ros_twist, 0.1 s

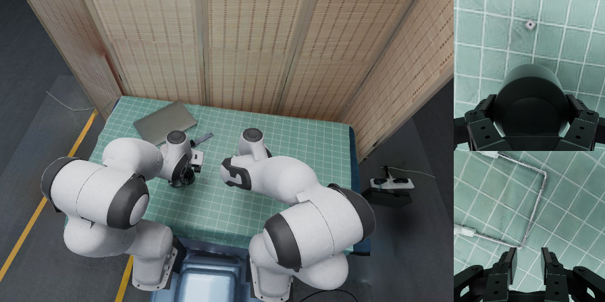R 340 -110 134, 0 0 -100, -93 -38 0, 26. L 334 159 90, 0 0 -100, -100 -1 0, 67. Camera -137 -45 1171, 49 2 -87, 8 -100 2

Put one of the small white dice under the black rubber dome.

right_twist: {linear: {x: -0.004, y: -0.021, z: 0.000}, angular: {x: 0.00, y: 0.00, z: 0.00}}
right_gripper: {position: 0.026}
left_twist: {linear: {x: -0.001, y: -0.031, z: -0.005}, angular: {x: 0.00, y: 0.00, z: 0.00}}
left_gripper: {position: 0.028}
